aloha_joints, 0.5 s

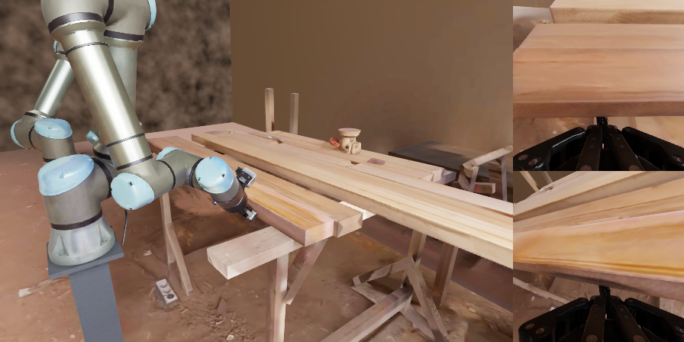R joints 31 -77 146 -148 -44 105, 432 -390 14, 56 47 -68, 32 -88 -35, 1. L joints 121 -52 137 -210 -111 -156, 428 599 -35, 65 -4 -76, 0 -100 4, 1. Camera -16 -1124 463, 52 78 -34, 83 -56 0
[2.106, -0.907, 2.387, -3.670, -1.938, -2.727, 0.01, 0.539, -1.350, 2.546, -2.587, -0.770, 1.829, 0.01]

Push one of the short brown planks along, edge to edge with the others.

[2.100, -0.907, 2.376, -3.668, -1.939, -2.732, 0.00, 0.551, -1.336, 2.534, -2.607, -0.760, 1.845, 0.00]
